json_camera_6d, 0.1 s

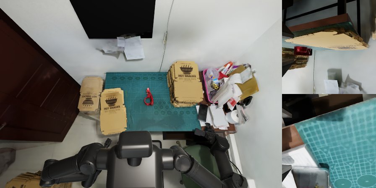R 567 307 1191, 13 -11 98, 23 -96 -14, 84. L -263 385 1106, 38 -81 44, 3 -47 -88, 40. Camera 1237, -1 -36 -93
{"right": {"position": [0.567, 0.307, 1.191], "rotation": [-0.965, -0.241, 0.103, 0.226, -0.964, -0.139], "gripper": 0.084}, "left": {"position": [-0.263, 0.385, 1.106], "rotation": [-0.923, -0.350, 0.158, 0.027, -0.470, -0.882], "gripper": 0.040}}

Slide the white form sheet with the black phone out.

{"right": {"position": [0.567, 0.307, 1.193], "rotation": [-0.966, -0.238, 0.101, 0.223, -0.965, -0.140], "gripper": 0.084}, "left": {"position": [-0.263, 0.385, 1.106], "rotation": [-0.923, -0.351, 0.158, 0.027, -0.468, -0.883], "gripper": 0.040}}
